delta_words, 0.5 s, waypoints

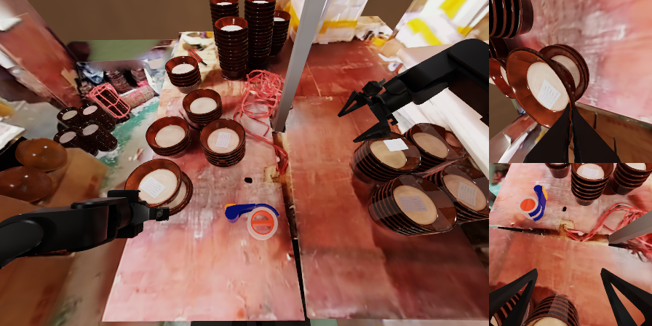R 311 370 340, -60 79 -9, -14 0 99, 99. L -269 446 121, -1 91 42, 0 42 -91, 2. Base. Camera 599, 0 87 50, 100 0 0

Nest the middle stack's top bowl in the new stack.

R right 0 tipaway 0 L down 4 away 2 tipaway 0 close 2
